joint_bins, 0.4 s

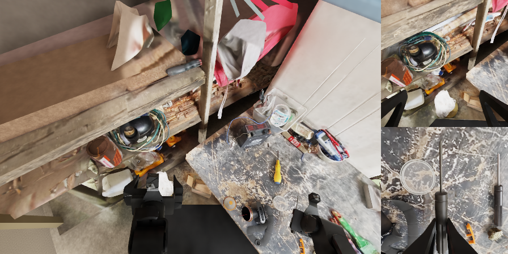R joints 28 13 -11 -82 -24 -8 48, 225 -366 62, 14 -7 -99, -41 -91 1, 14. L joints -38 -1 -24 115 -18 25 -23, 329 126 290, 86 9 -50, 3 -99 -14, 99. Torso joints 100. Base. Camera 219 24 790, 49 1 -87, 0 -100 -1

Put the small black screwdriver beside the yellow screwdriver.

110 146 132 145 124 145 133 0 128 128 128 128 128 128 128 253 128 128 128 128
